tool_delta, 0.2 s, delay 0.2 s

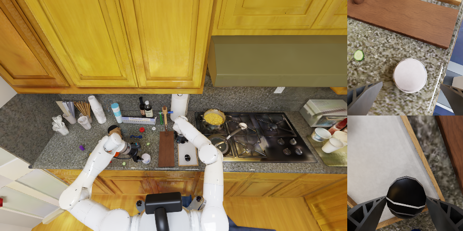R 68 1069 695, 10 98 19, -88 0 48, 50. L -253 1015 532, 44 88 16, 35 -1 -94, 77. Camera 1111, -1 74 68, 100 1 0

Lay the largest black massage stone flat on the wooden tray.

R502500507500501500457 L501499499500500500501
